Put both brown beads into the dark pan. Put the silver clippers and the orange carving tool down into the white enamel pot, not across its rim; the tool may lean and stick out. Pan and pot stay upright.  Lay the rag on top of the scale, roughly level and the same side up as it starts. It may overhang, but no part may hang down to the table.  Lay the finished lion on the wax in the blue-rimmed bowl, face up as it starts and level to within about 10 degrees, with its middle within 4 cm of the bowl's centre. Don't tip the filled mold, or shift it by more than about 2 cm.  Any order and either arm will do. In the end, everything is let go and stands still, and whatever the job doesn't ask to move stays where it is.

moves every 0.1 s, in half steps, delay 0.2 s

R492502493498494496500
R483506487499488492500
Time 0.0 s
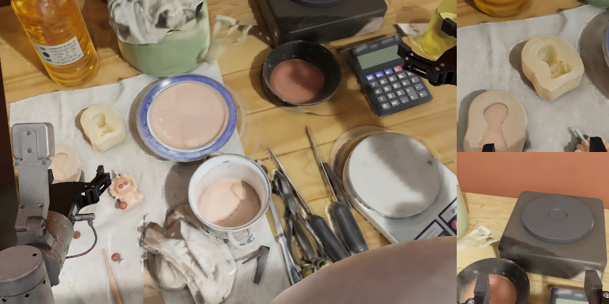C565 R567643362450524583585499552071e591673243 L441683326494561579600499509071e445670201

R466514473495476482494
R452518464494466475494
R443522456492458467489
R436526449493452463492
R434526447493450461489
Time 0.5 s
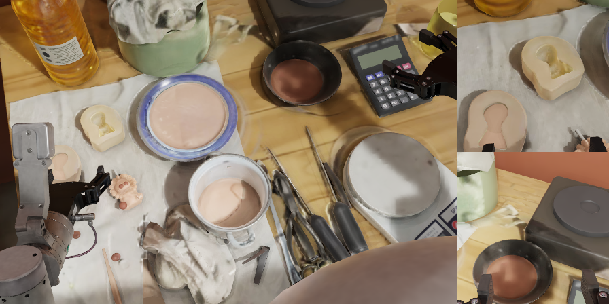C565 R561645357440532573576492565067e600670244 L441683326494561579600499509071e445670201

R436524447493450461492
R436522449493450461489e593408575
R436522449493450461492e584394588
R441524452495452460489
R439518451495450462493
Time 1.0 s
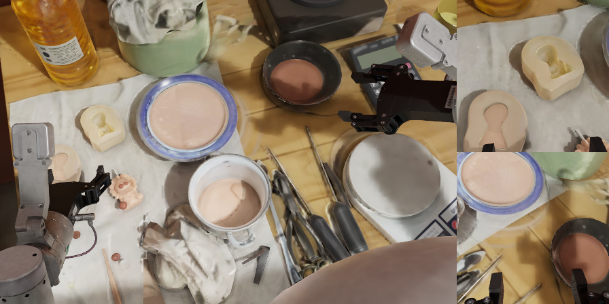C565 R541652341428560536531481593050e622653259 L441683326494561579600499509071e445670201

R439512455497450462489e495410618
R437508459497450464492e469420620
R439506461499450464489
R431502461498450466493
R438500467498456470491
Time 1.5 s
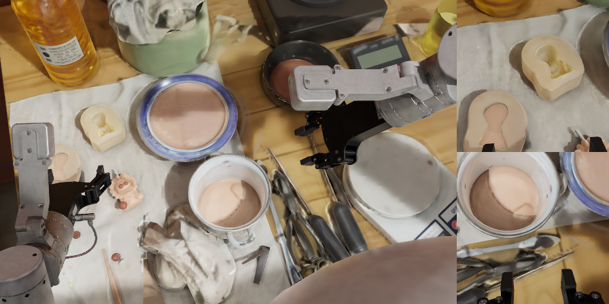C565 R525661326445584499481488597035e624632285 L441683326494561579600499509071e445670201

R446498474500460472494
R459496483503470480494
R473494490503480486500
R486498495500490494500e477464516
R494496502
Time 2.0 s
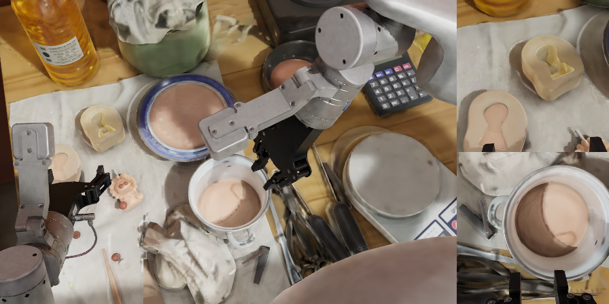C565 R512663317469593482448499586024e610611305 L441683326494561579600499509071e445670201

R500498504
hold
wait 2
R500502494502496498500
R501506488504490496500
R502514468511476493500
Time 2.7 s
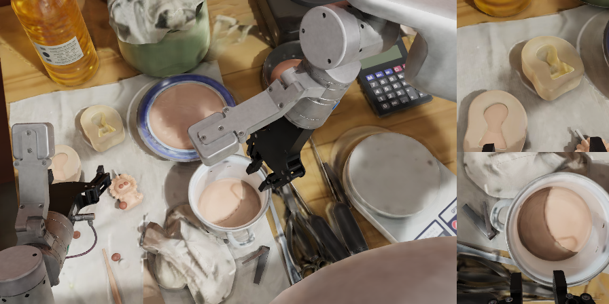C565 R511663317471594481446500584023e607606307 L441683326494561579600499509071e445670201

R505520454513466489500e483460509
R504526440517456485500e473448512
R506526440523450484500
R505540436523446484500
R507552436521448484500
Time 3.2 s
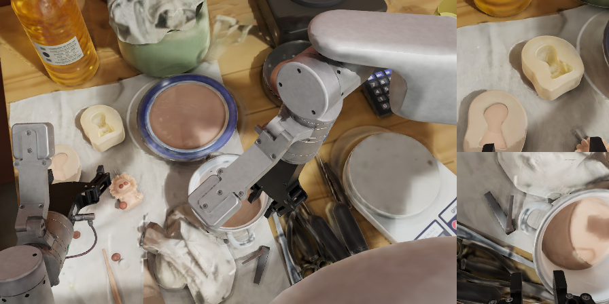C565 R512668307484598486425497567023e603601309 L441683326494561579600499509071e445670201

R504560450515456485500e445470516
R503564464513464489500e445470514
R503546484511478493500
R503530486504486494500
R500514494502494498500e482484503
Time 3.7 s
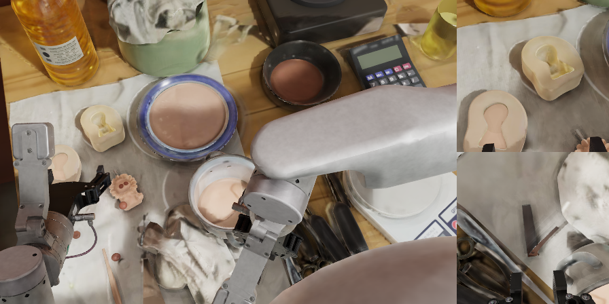C565 R514682296498600498406499535023e591595312 L441683326494561579600499509071e445670201

R500506496e488482501
hold
hold
hold
hold
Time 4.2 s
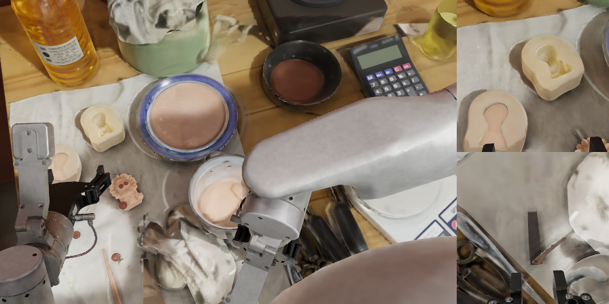C565 R514685296500600500405500531023e588593313 L441683326494561579600499509071e445670201

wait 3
R498510496
R497518490
R493540481e471500506
R492554475500498498500e463508507
R497562486
R499566492
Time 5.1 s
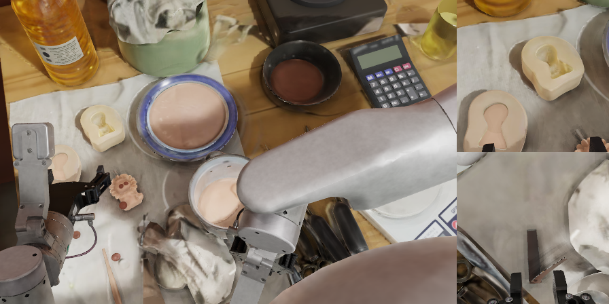C565 R513690292499600500405499530023e585594313 L441683326494561579600499509071e445670201

R502554496
R502538498
R502524500
R502518500
R500510502
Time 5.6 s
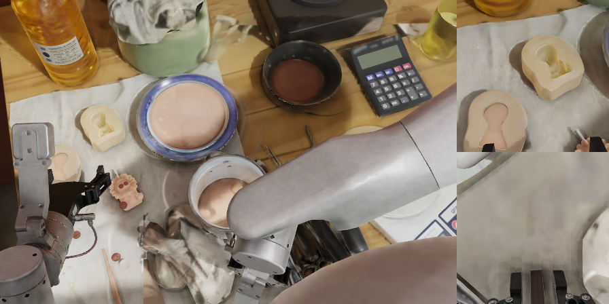C565 R512702291500600500404500530023e580599314 L441683326494561579600499509071e445670201

R500504502
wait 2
R500504502
R500506502
R500506500500500500492
R500504500500500500492
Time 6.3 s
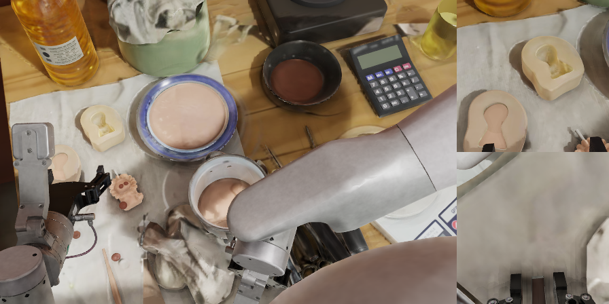C565 R512704291500600500405500530023e580601314 L441683326494561579600499509071e445670201

R500504500500500500489
R500506502500500500493
R500504500500500500486
R500502500500500500490
R500502500500500500491
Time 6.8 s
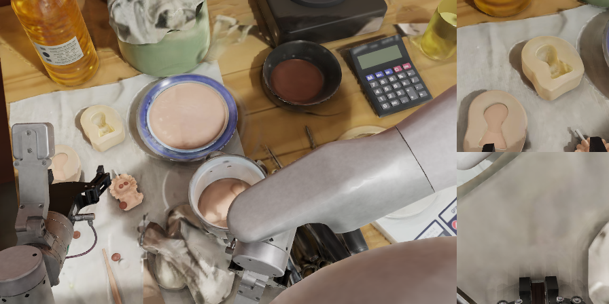C565 R512705291500600500405500530011e580601314 L441683326494561579600499509071e445670201

R500502500500500500491
R500502500500500500491
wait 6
R500488500
R500476498
R500442496
R500418498
R498392504
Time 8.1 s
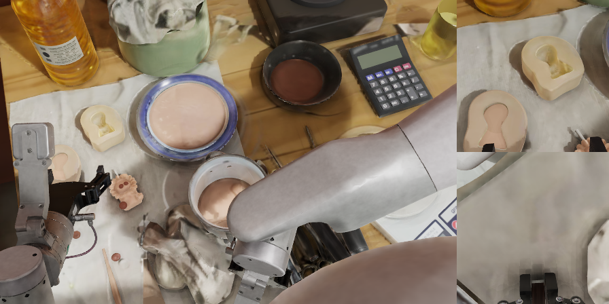C565 R513703290501600500404501529010e580600314 L441683326494561579600499509071e445670201

R498380506
R488392527
R481412545e509426481
R468446578e491440485
R458470607
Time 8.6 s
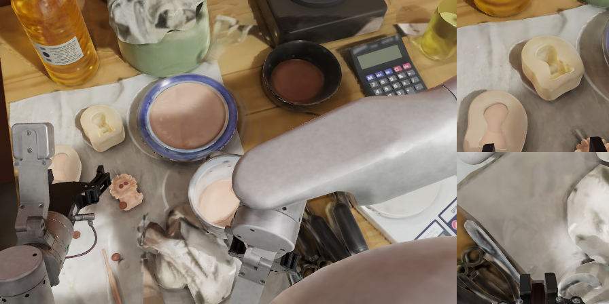C565 R512678291501600498404502529010e585587312 L441683326494561579600499509071e445670201

R458490605
R459500597
R473530564e462498501
R485554537e466502502
R497566516
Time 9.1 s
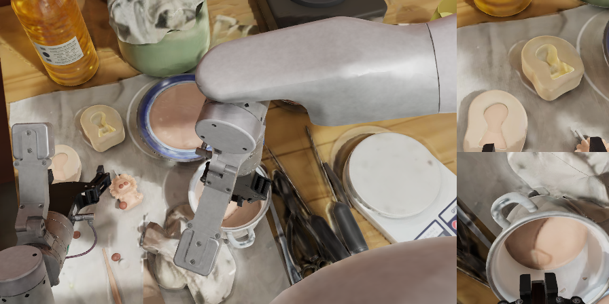C565 R503673314500600500404500529010e579582311 L441683326494561579600499509071e445670201

R500570504
R502576496
R502576496
R502564496
R502552496
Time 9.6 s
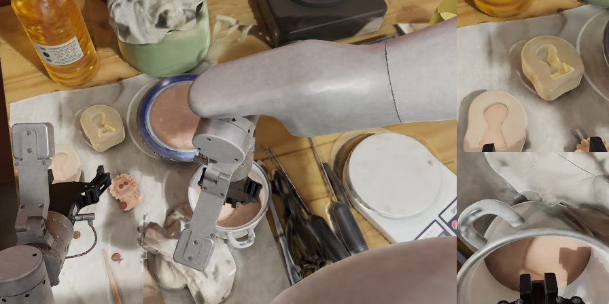C565 R501690318500600501404500529010e573587313 L441683326494561579600499509071e445670201

R500536498
R500528498
R500514500500500500514
R500506502500500500514
R500500502500500500512
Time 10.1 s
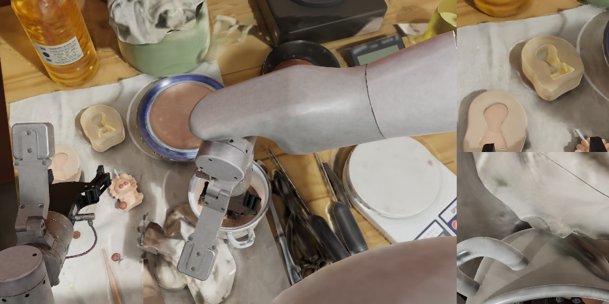C565 R502700317500600500404500529010e571592314 L441683326494561579600499509071e445670201

hold
hold
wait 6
R500486500
R500472500
R496434502
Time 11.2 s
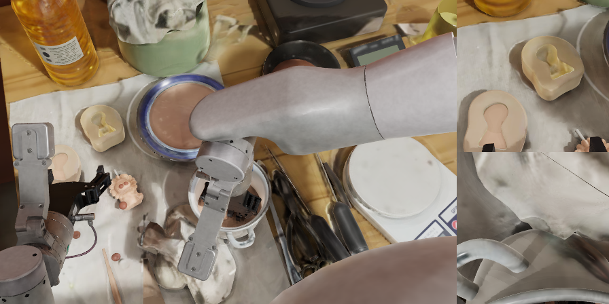C565 R502701317500600500404500529023e571593314 L441683326494561579600499509071e445670201

R498404502
R492386501
R490386497
R468422472500502504521
R450460446498502504521
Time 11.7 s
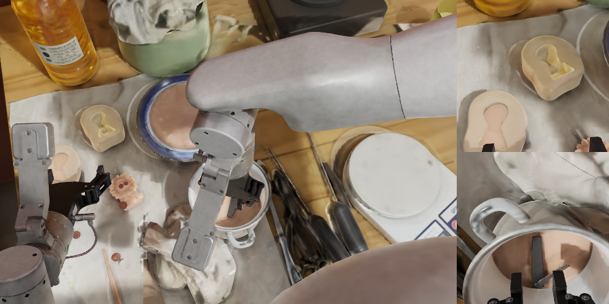C565 R502682316501600499404502529023e573584312 L441683326494561579600499509071e445670201

R439492423496500502535e441480490
R434506417494500502524e431488489
R452508440498500500522
R467504461498500502510
R485502483498500502506
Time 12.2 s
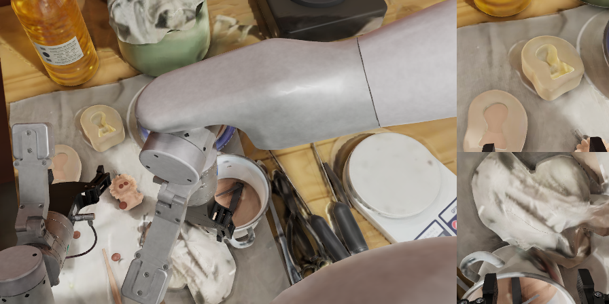C565 R489675301499600496405501531063e565578310 L441683326494561579600499509071e445670201

R494500494
hold
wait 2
R498514498500502500500
R498530498500506500500
R500558494500506500500
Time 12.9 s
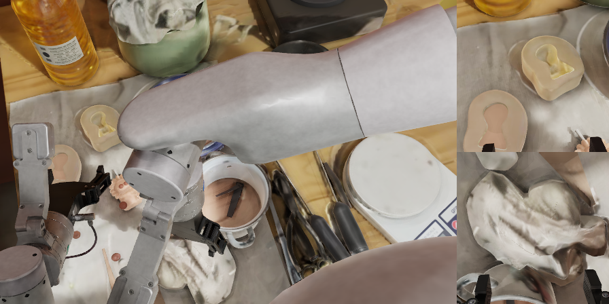C565 R486676298498600495405500532070e562580310 L441683326494561579600499509071e445670201

R502576494500506500500
R505570492
R504556494
R502542496
R502534496e498534506
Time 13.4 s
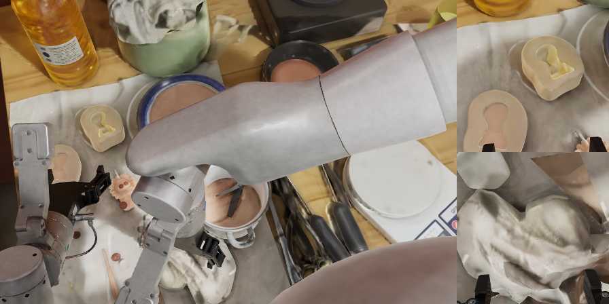C565 R486689297497600495407499536070e559587311 L441683326494561579600499509071e445670201

R502518498500498498490e500526504
R502506496498496498490
R502502498500490500480
R502502498500486500484
R504502500500482498477
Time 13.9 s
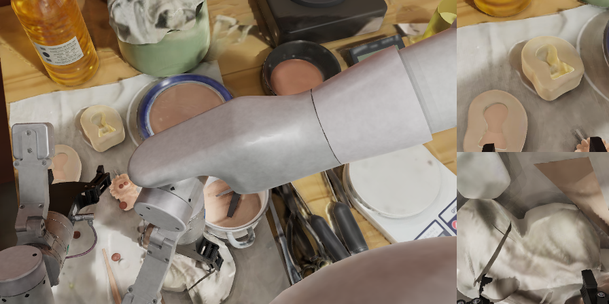C565 R486694297498600495406500533063e558591312 L441683326494561579600499509071e445670201

R506504500500478498483
R504506500500474498478e498506500
R506506502502472498484e498506500
R504506500500476500480
R504504500500478500485
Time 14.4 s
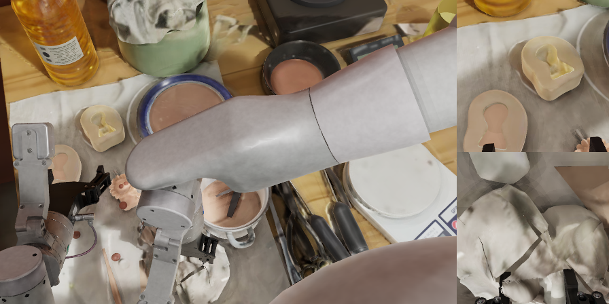C565 R486694297499600495401500515036e558591312 L441683326494561579600499509071e445670201

R504504502500484498478
R504504504502490498479
R504504504502492498470
R504504504502494500471
R504504504502496500471
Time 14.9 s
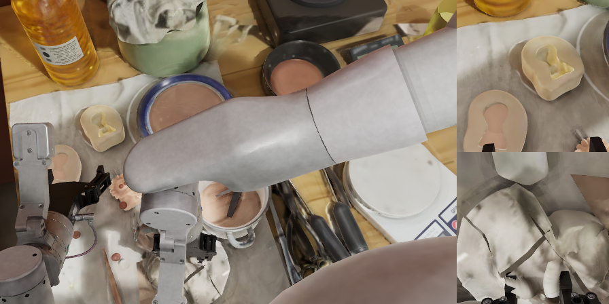C565 R486694296500600494400500500030e557591312 L441683326494561579600499509071e445670201

R504504504
R504504504
R504504504
R504504504
R504504504
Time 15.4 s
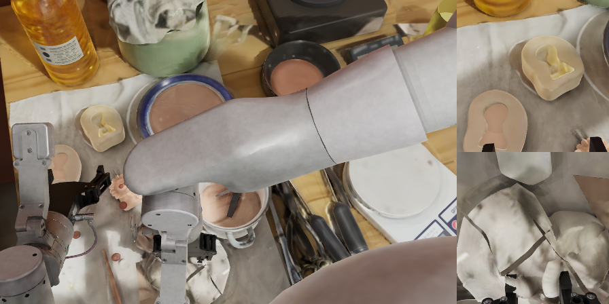C565 R486694296500600494400499498030e557591312 L441683326494561579600499509071e445670201

R504504504
R504504504
R504504504
R504504504
R504504504
R504504504
R504504504
R504504504
R504504504
R504504504
R504504504
R504504504
R504504504
R504504504
R504504504
R504504504
R504504504
R504504504
R504504504
R504504504
R504504502
R504504502
R504504502
R504502502
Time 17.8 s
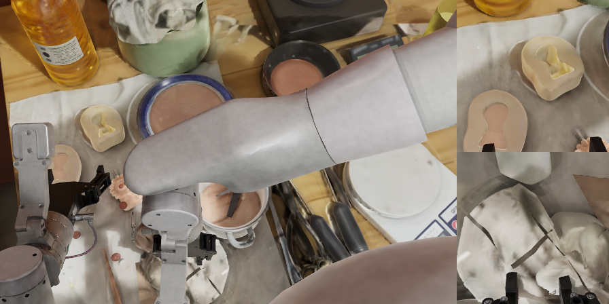C565 R486694296499600494400499498030e557591312 L441683326494561579600499509071e445670201

R504502502
R504502502
R504502502
R504504502
R504504502
R504502502
R504502502
R504502502
R504502502500500498540
R504502502500500498540
R504502502500500498537
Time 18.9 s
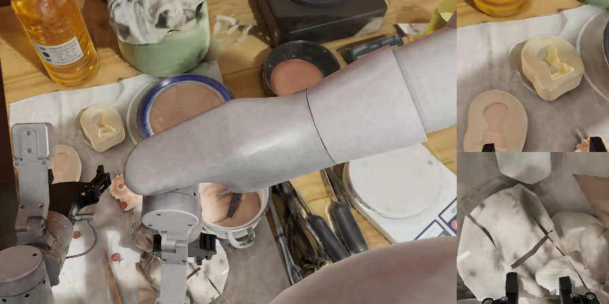C565 R486694296499600495400499498031e557591312 L441683326494561579600499509071e445670201

R502502498500500500519
R500500498500500500506
hold
hold
hold
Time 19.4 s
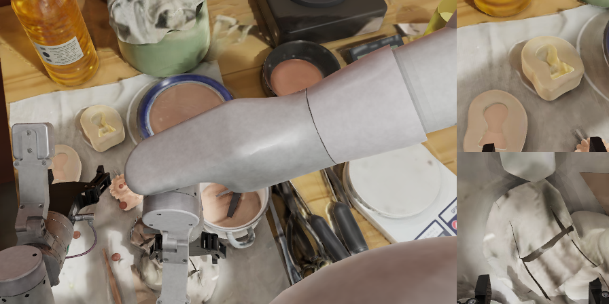C565 R486694297500600495400500498070e557591311 L441683326494561579600499509071e445670201

hold
R500486500
R500472502
R498446504500512500500
R498428506500526502500
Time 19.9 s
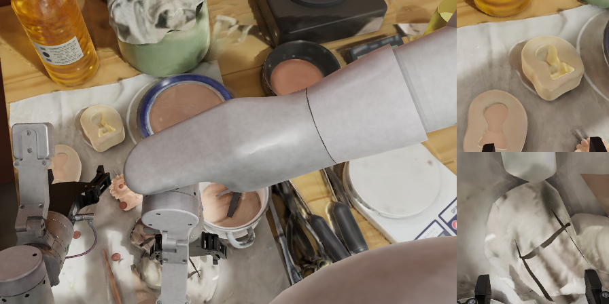C565 R486694296500600495400500498070e557590311 L441683326494561579600499509071e445670201

R495426510502538502500
R497434510502544502500
R498454506502534502500
R498468506502522502500e505472492
R498484502500510500500e498478494
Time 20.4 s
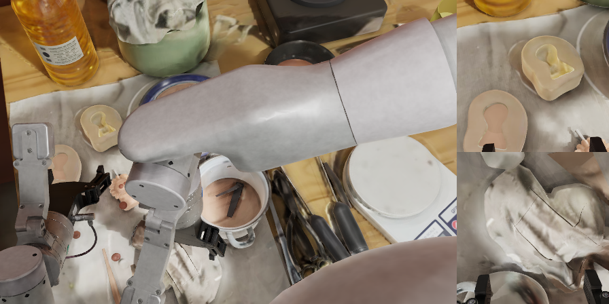C565 R486679297499600494403500526070e561583311 L441683326494561579600499509071e445670201

R499492508
hold
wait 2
R496506500500502500500
R492514497500506500500
R484536493500514500500
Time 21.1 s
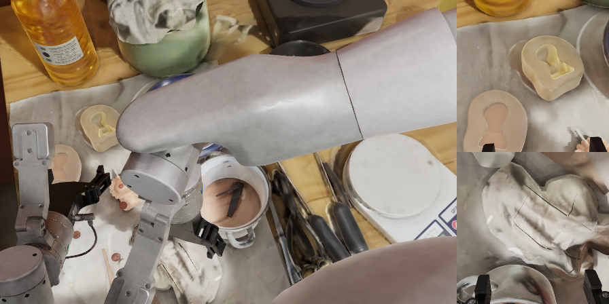C565 R486676298499600495406500533070e561581310 L441683326494561579600499509071e445670201

R479552490500520500500
R485562489500514500500
R491566489
R497554492
R498540494
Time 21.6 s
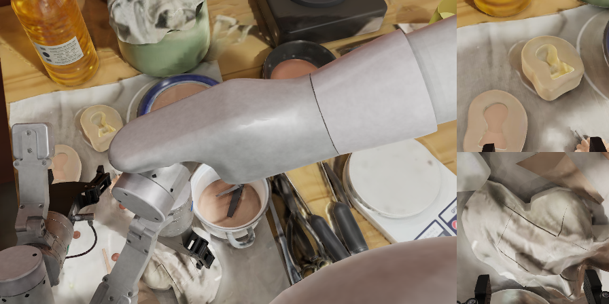C565 R482686297498600496410500543070e557587311 L441683326494561579600499509071e445670201

R500528498
R500524498e504530506
R498512498500500500490e506526504
R500506496496500500490
R500502498498494500480
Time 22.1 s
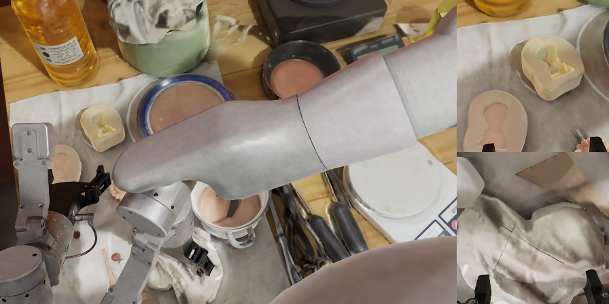C565 R482694296498600496410500543069e555593311 L441683326494561579600499509071e445670201

R502502498500490500485
R502502500500486500479
R502502500500484500485
R500502504502482500479
R500502504502480500485
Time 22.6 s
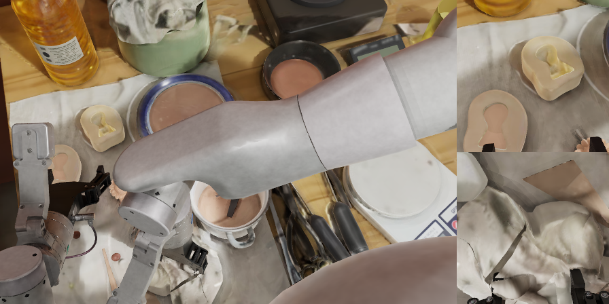C565 R482694295498600494407500536045e555594312 L441683326494561579600499509071e445670201

R502502504502482500482
R502502504502484500487e500506500
R502502504500488500480e500508502
R500504500498494500481
R500504500500496500472
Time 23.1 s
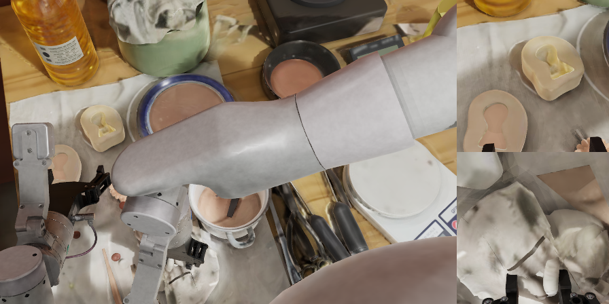C565 R482694296499600495402500520029e555593311 L441683326494561579600499509071e445670201

R502504500500496500472
R502504500500496500472
hold
hold
hold
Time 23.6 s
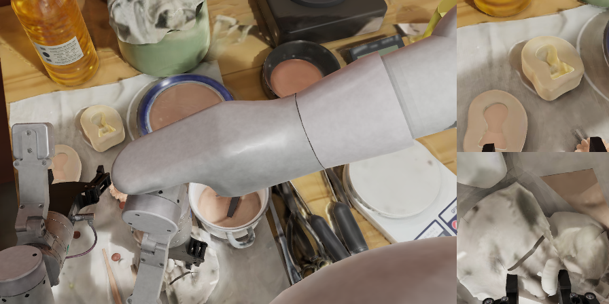C565 R482694295499600494401500517029e555593311 L441683326494561579600499509071e445670201

hold
R504502504500494498490
R506502506500488498490
R507502511502474500490
R511502515502464500490
R511502513500472498490
R509502513500482498490
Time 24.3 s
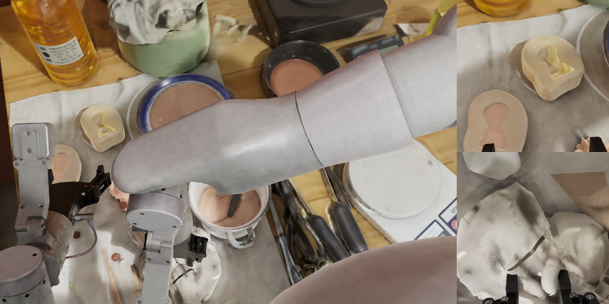C565 R483694296499600494400499502029e555593311 L441683326494561579600499509071e445670201

R507502509502490498490
R506502506
R504502504
R504502502
R504502502
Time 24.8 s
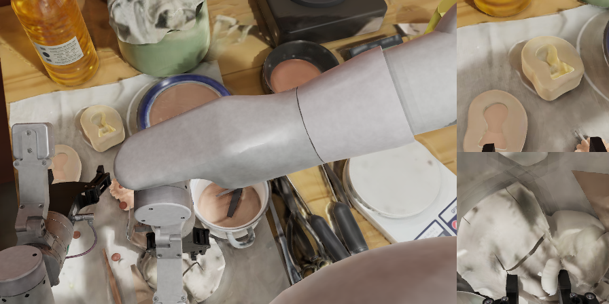C565 R483694298500600494400500491029e555592311 L441683326494561579600499509071e445670201

R504502502
R504502502
R504502502
R504502504
R504502504
R504502502
R504502502
R504502502
R504492502
R502482502
R500470502
R494460500
R494462500500500502474
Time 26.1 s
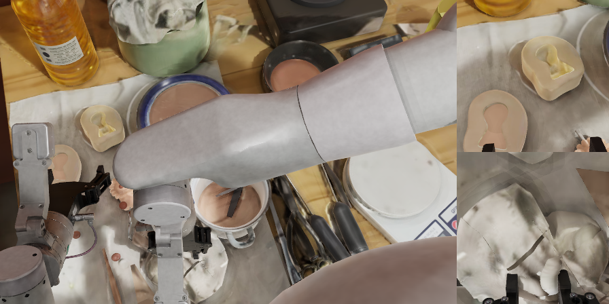C565 R484693298501600495400501490028e555591311 L441683326494561579600499509071e445670201

R494466500500500502487
R496480500500500502487
R496490500500500502487
R496496498e496490496
R496496498e496490496
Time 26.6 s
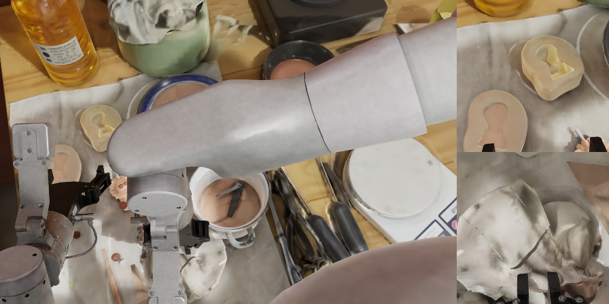C565 R484686298501600495400501491014e556587311 L441683326494561579600499509071e445670201

R498496500
hold
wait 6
R500492500
R500484500
R500472502
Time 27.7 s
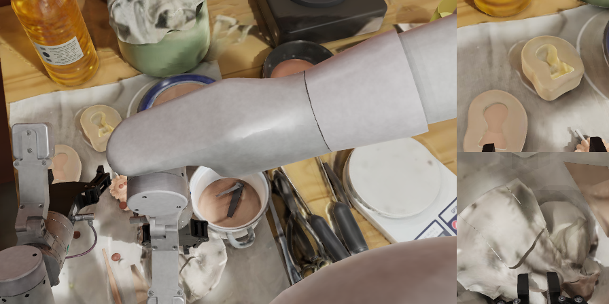C565 R483686298500600495400500491013e556586310 L441683326494561579600499509071e445670201

R500466502
R500470502
R500476502e499470490
R500486502e497474492
R500494506
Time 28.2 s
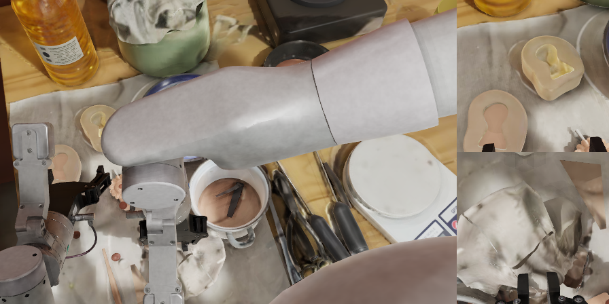C565 R483680298500600495400500491013e557583310 L441683326494561579600499509071e445670201

R502500502
hold
hold
hold
R496486500
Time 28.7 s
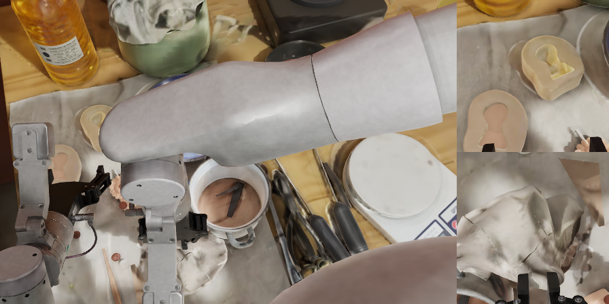C565 R483678298500600495400500491013e557580309 L441683326494561579600499509071e445670201

R494474498
R488452497
R484436497
R486422499e500450478
R490416499e502442474
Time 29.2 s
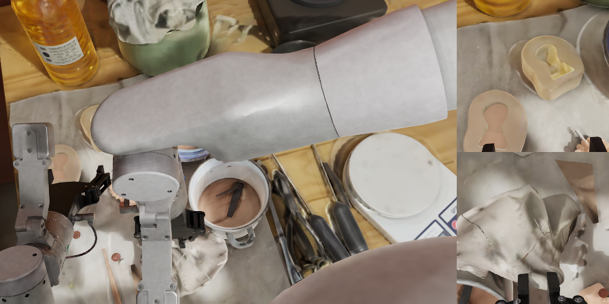C565 R482672297501600494400500491013e557577308 L441683326494561579600499509071e445670201

R505414512
R515416515
R544442527502498502490
R565468537e565460487
R581488542500498500490e571464485
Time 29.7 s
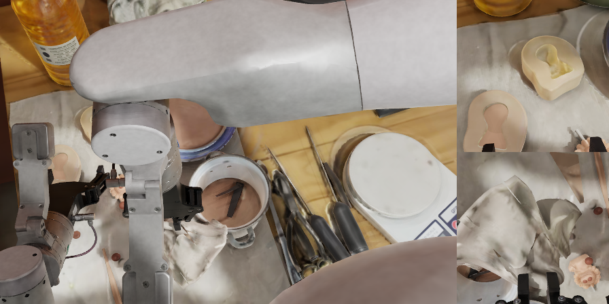C565 R484653298501600494400500490013e562566303 L441683326494561579600499509071e445670201

R583492546
R583496544
R583498542500498500490
R583498542e568484479
R583498542e564482475
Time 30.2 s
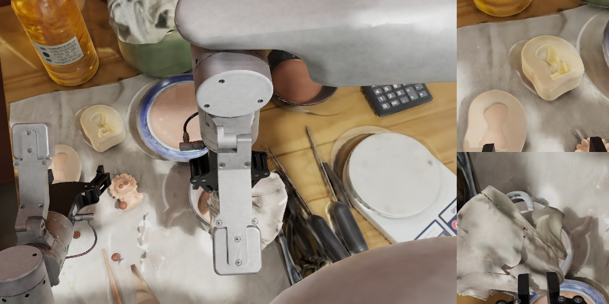C565 R504651308501600494401500487013e579561301 L441683326494561579600499509071e445670201

R583496542502500500490
R581500542502498502490
R581504540
R581508540500498500490e554502478
R579514538e548504479
